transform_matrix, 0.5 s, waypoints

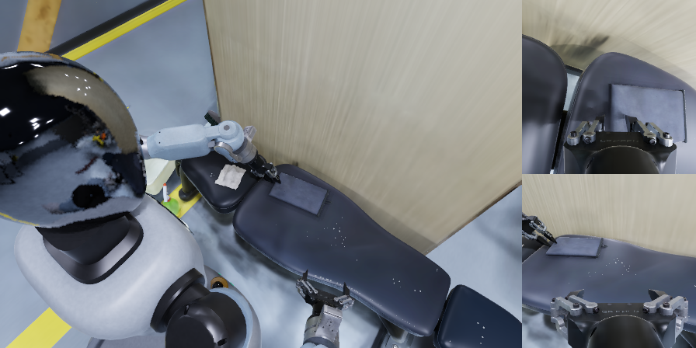R 295 -310 122, 78 26 -57, 30 -95 -3, 104. L 528 21 19, 29 -45 -84, 16 -85 51, 34. Camera -4 -303 964, 46 34 -82, 60 -80 0
right matrix: 0.556 0.299 0.776 0.295 0.146 -0.954 0.262 -0.310 0.818 -0.032 -0.574 0.122; gripper: 0.104
left matrix: 0.942 0.163 0.293 0.528 0.286 -0.847 -0.448 0.021 0.175 0.505 -0.845 0.019; gripper: 0.034

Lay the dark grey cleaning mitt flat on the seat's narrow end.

left matrix: 0.943 0.160 0.293 0.530 0.281 -0.853 -0.440 0.020 0.180 0.497 -0.849 0.015; gripper: 0.028
